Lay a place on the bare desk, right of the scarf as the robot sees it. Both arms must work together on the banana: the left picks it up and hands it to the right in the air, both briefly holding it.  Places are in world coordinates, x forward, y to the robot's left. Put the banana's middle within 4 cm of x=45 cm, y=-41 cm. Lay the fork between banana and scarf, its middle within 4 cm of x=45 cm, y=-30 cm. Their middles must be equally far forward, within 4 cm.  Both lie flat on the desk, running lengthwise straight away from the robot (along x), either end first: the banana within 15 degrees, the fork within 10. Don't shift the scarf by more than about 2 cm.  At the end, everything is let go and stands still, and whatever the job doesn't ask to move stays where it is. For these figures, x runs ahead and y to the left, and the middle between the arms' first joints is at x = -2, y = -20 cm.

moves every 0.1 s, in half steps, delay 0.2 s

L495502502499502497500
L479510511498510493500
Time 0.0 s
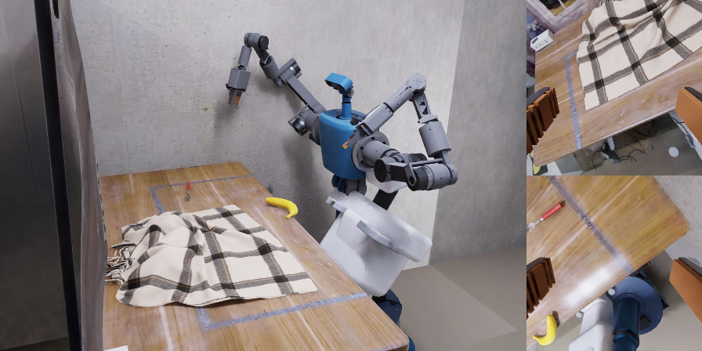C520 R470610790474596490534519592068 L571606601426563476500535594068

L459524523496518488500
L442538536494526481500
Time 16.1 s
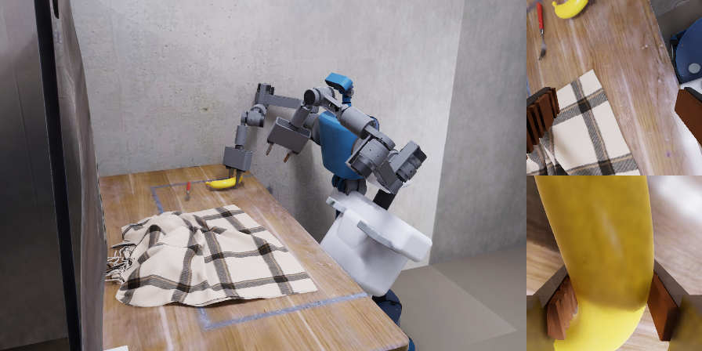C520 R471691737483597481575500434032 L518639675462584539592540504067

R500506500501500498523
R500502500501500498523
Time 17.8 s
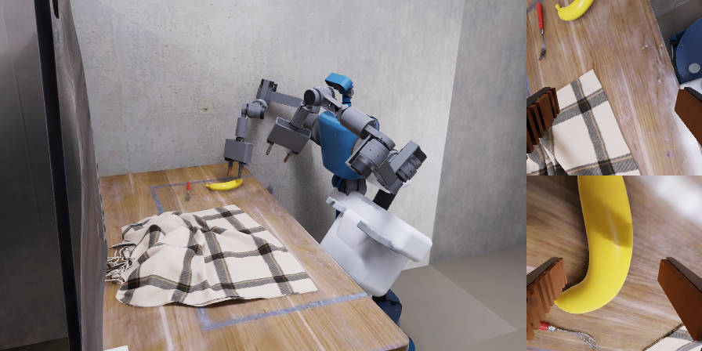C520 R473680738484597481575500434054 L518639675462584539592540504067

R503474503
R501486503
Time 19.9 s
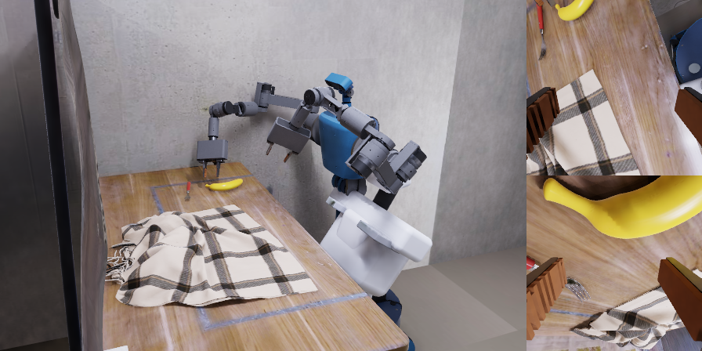C520 R444680731496584446595486472054 L518639675462584539592540504067

R437508515488496515500
R444508518490496515500
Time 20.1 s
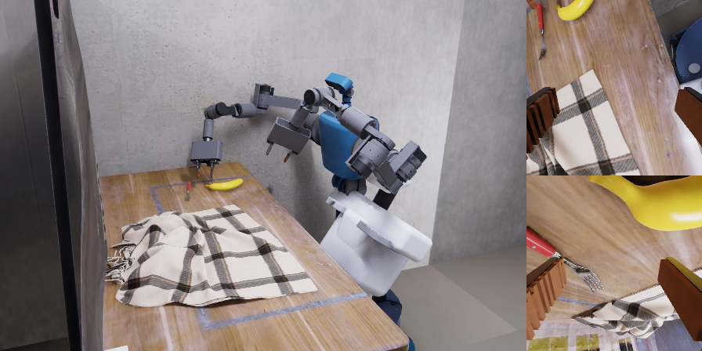C520 R436680732493580441596490475054 L518639675462584539592540504067

R451508516491498514500
R460508515494498511500
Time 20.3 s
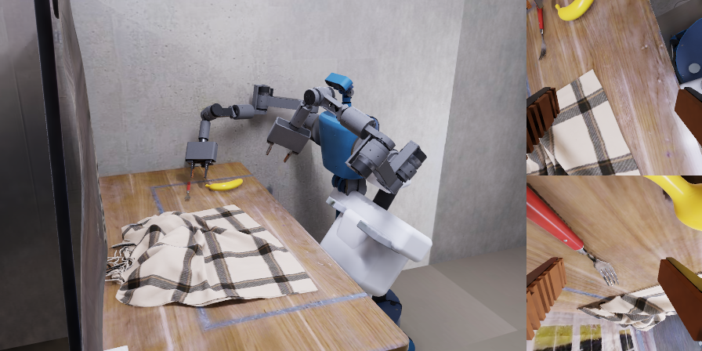C520 R431681733490577437597495478054 L518639675462584539592540504067

R472506513495498507500
R482502508
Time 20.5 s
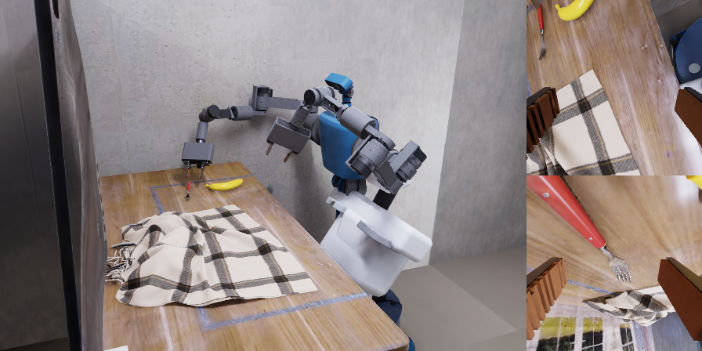C520 R426682735487575435598499479054 L518639675462584539592540504067

R495502502
hold
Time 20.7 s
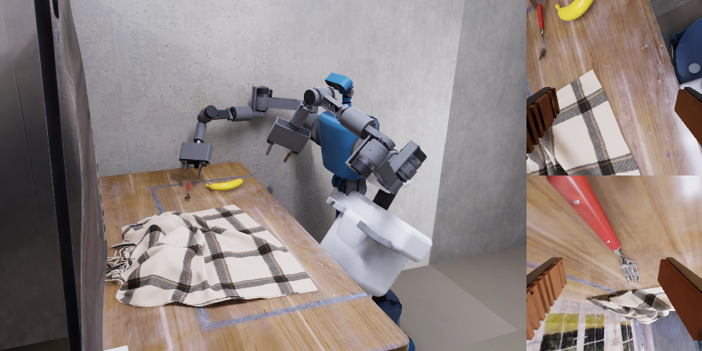C520 R423682736486574434598500479054 L518639675462584539592540504067

hold
hold
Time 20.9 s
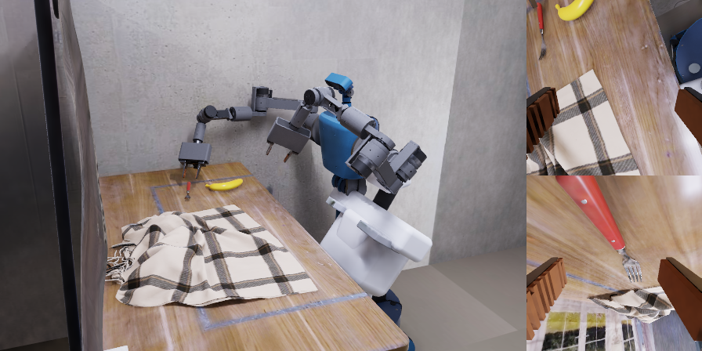C520 R424682736486574434598500479054 L518639675462584539592540504067

hold
R497510497502500501489
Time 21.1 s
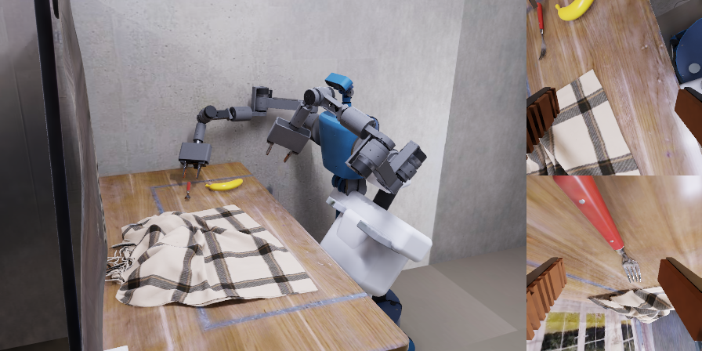C520 R424682736486574434598500479054 L518639675462584539592540504067

R494522493504502501489
R495526492504502500500
